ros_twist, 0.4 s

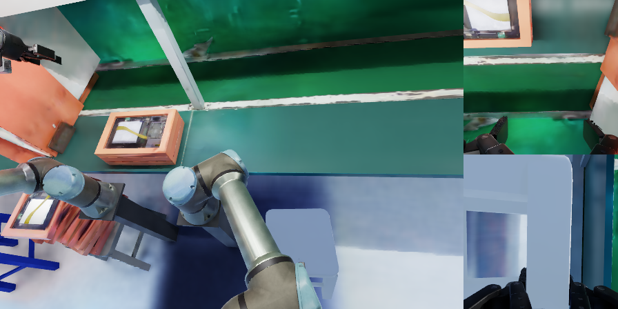R -166 -602 538, 99 6 -13, 13 1 99, 42. L 375 277 1149, 48 0 -88, 2 100 1, 88. Camera -253 -540 1612, 47 22 -86, 10 -98 -19

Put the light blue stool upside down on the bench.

right_twist: {linear: {x: -0.004, y: -0.081, z: 0.195}, angular: {x: -0.27, y: 0.87, z: 0.86}}
right_gripper: {position: 0.002}
left_twist: {linear: {x: 0.000, y: 0.000, z: 0.000}, angular: {x: 0.00, y: 0.00, z: 0.00}}
left_gripper: {position: 0.088}
